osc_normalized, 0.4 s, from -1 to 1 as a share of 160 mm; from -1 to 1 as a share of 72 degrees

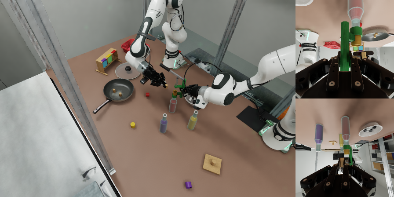R 413 -153 253, -24 93 -29, -97 -25 3, 16. L 342 -59 254, -1 -86 -51, 100 -1 -2, 21. Camera 1019 443 1100, -39 -52 -76, -80 61 0

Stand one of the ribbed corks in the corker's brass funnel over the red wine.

[-0.095, 0.113, -0.037, -0.002, -0.001, -0.001, 0.99, 0.000, 0.000, 0.000, 0.000, 0.000, 0.000, 1.00]
